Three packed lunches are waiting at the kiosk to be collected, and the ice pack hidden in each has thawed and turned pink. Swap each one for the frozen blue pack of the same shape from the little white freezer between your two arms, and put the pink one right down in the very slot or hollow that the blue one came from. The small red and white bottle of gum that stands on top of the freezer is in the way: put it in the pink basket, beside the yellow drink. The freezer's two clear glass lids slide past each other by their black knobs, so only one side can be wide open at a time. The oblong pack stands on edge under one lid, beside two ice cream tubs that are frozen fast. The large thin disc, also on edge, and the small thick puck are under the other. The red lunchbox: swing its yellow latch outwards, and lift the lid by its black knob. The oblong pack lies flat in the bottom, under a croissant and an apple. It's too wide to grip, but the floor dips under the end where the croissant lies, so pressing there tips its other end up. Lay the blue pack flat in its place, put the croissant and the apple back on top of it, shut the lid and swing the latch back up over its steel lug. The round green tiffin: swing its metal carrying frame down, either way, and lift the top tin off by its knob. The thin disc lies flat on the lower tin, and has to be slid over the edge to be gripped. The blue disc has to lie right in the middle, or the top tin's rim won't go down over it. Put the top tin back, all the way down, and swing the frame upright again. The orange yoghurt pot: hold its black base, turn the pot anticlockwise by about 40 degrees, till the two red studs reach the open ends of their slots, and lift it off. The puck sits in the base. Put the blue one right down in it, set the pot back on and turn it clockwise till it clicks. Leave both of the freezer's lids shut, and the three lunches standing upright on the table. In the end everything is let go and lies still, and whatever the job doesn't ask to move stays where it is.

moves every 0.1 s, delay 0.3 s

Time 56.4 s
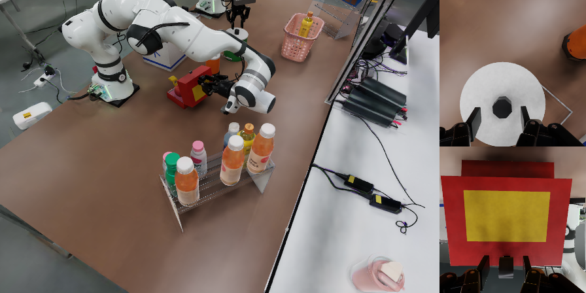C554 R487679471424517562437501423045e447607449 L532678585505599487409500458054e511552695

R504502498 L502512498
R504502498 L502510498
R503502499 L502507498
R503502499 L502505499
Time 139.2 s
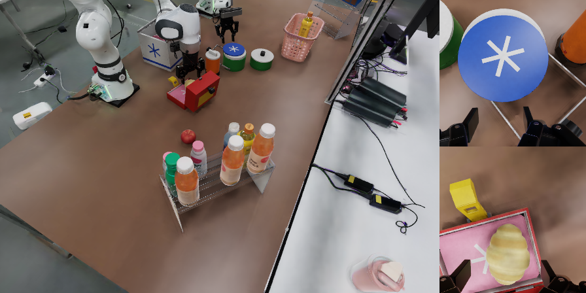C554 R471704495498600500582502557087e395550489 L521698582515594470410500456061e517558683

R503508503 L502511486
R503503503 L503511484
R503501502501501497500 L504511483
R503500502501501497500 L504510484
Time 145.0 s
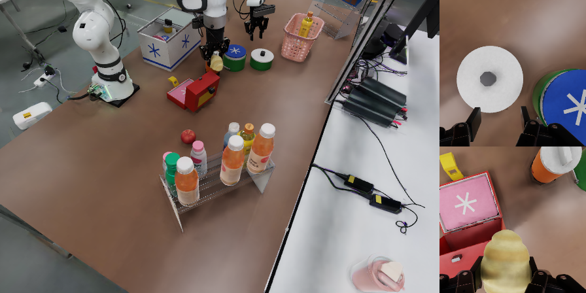C554 R503669485503600503584497555057e393550487 L562686572512598483410504456055e531562683

R538532481498499504490 L519520485503500507500
R535540482498499504490 L508517487501500506500
R535547482498499503490 L501513490501500505500
R531543485498499502490 L499511493501500505500
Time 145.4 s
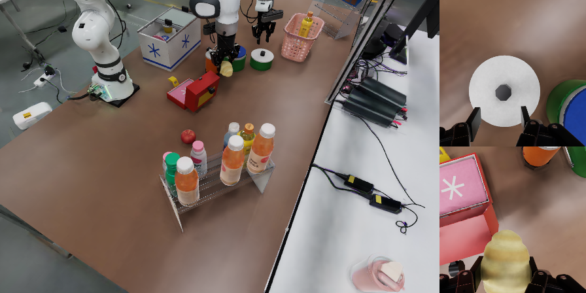C554 R514673481502600502583497555057e405553486 L571690569510599487410504456055e536567679

R530547486 L499509494501500505500
R529551488 L499509494501500505500
R529555488 L499509494501500504500
R525549490 L499508494500500503500
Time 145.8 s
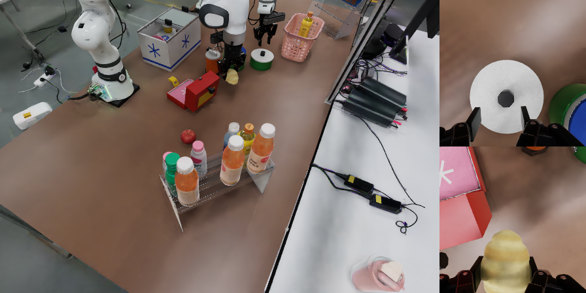C554 R520681478500600502583499555057e414557485 L572691568510599487410503456055e538569678

R526551490 L498506496
R527553490 L498502498
R528555490
R525550492e540534500 L500496501
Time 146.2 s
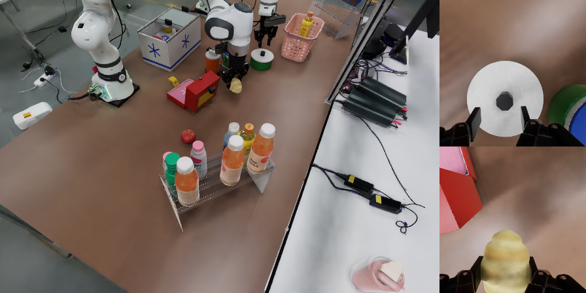C554 R525693475500600501583499556057e425563484 L572693567506599488410500456055e540571677

R521549493e537533501 L501496502
R518545495 L501497503
R515541495 L501498504
R513538495 L500498504
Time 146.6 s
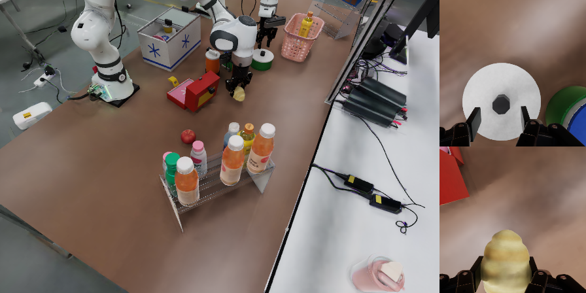C554 R530704474500600501583500556057e432569483 L571694566506599487410499456055e540572676

R511534495 L499498503
R510531495 L499498503
R509529495 L499498503
R508525495 L499498503
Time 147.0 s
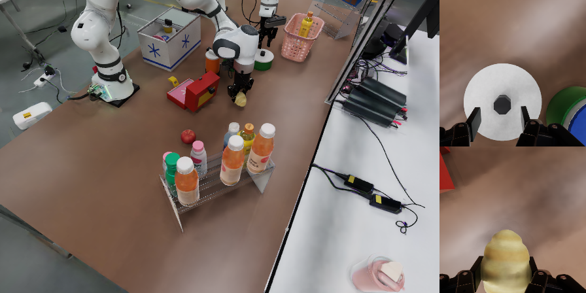C554 R532710473500600501583500556057e437573483 L572693566506599487410499456055e541572676

R507525496 L500498503
R506525496 L499499503
R506526496 L499500503
R505525496 L499501503
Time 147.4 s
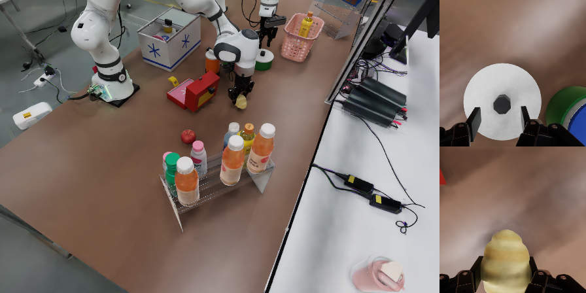C554 R533713473499600501583500556057e439575483 L572693566506599487410499456055e541571676

R505523496
R505521496
R505519496
R505518496
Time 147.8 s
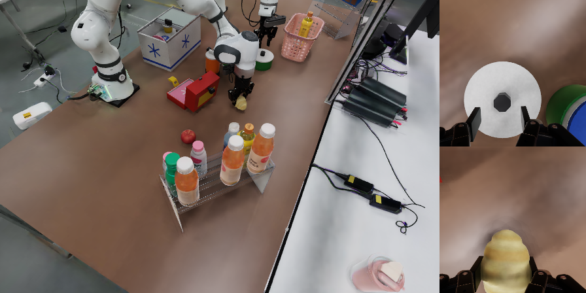C554 R533715473499600501583500556057e440576483 L571693567506599488410500456055e540571677

R505517497 L502500499
R504513498
R503507500
R502502501
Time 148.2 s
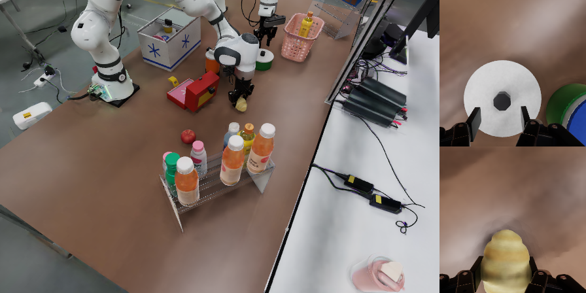C554 R534718472499600501583500556057e442578483 L571693567506599488410500456055e540571677

hold
hold
hold
hold
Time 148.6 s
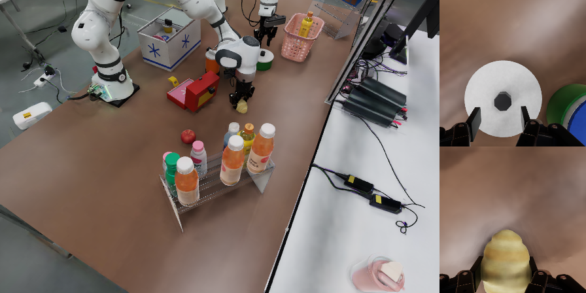C554 R535720472499600500583500556057e443580483 L571693567506599488410500456055e540571677

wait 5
R499501501500501501526
R499501501500501501526
R499501500500501501526
R499500500500501500519
R501496500500500500507
